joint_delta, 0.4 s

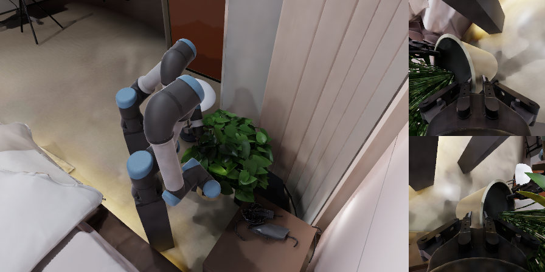R joints -235 -69 151 -141 -62 -214, 304 -251 488, 12 65 -75, 45 64 63, 27. L joints -221 -45 139 -211 -117 -234, 361 -34 477, 0 -61 -79, -11 79 -60, 19. Camera 45 -1008 1660, 22 66 -72, 95 -32 0

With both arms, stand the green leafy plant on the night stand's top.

R399328444750465435473 L429364465647521465481
